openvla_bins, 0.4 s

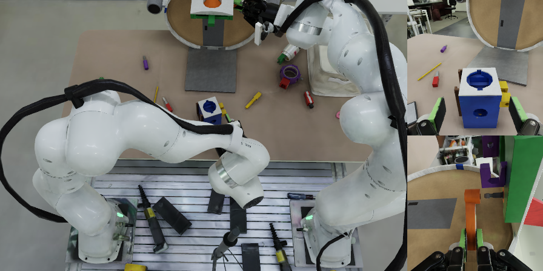R 115 -449 1179, -85 -39 34, -9 -53 -84, 14. L 35 -57 1190, -32 -74 59, 94 -31 13, 87. Camera 1165, -1 -42 -91

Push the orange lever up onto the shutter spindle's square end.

128 126 122 129 127 128 0 128 128 128 128 128 128 254
